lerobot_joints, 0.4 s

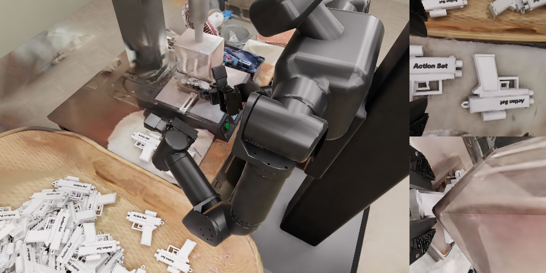R joints 10 -16 32 -112 -33 8 -74, 403 -226 136, 70 -53 -47, -60 -80 0, 40. L joints -7 22 -22 -109 85 58 73, 386 140 72, 37 2 -93, 6 -100 0, 82. Camera -15 549 975, 28 -51 -81, -88 -48 0
{"right_j1.pos": 10.0, "right_j2.pos": -16.1, "right_j3.pos": 31.8, "right_j4.pos": -112.3, "right_j5.pos": -32.6, "right_j6.pos": 8.1, "right_j7.pos": -74.4, "right_grip.pos": 48, "left_j1.pos": -6.8, "left_j2.pos": 21.8, "left_j3.pos": -21.7, "left_j4.pos": -108.6, "left_j5.pos": 85.4, "left_j6.pos": 58.3, "left_j7.pos": 72.8, "left_grip.pos": 100}

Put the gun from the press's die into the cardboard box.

{"right_j1.pos": 25.6, "right_j2.pos": -21.5, "right_j3.pos": 30.7, "right_j4.pos": -126.0, "right_j5.pos": -30.4, "right_j6.pos": 5.3, "right_j7.pos": -76.8, "right_grip.pos": 0, "left_j1.pos": 5.7, "left_j2.pos": 35.2, "left_j3.pos": -12.0, "left_j4.pos": -119.4, "left_j5.pos": 96.2, "left_j6.pos": 57.9, "left_j7.pos": 71.5, "left_grip.pos": 87}
